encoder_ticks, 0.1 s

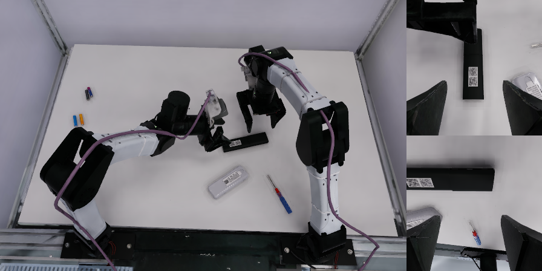R joints 21 127 115 -79 -2 7, 359 -158 89, -3 2 -100, 25 -97 -3, 75. L joints -37 100 54 24 37 14, 317 -44 119, 24 -92 -32, -97 -25 1, 68. Camera -163 6 945, 49 1 -87, 2 -100 0
2291,3490,3353,1146,2028,2125,75,1629,3189,2660,2315,2472,2203,68

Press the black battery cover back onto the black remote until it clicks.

2292,3487,3354,1147,2029,2122,76,1630,3193,2660,2315,2470,2203,68
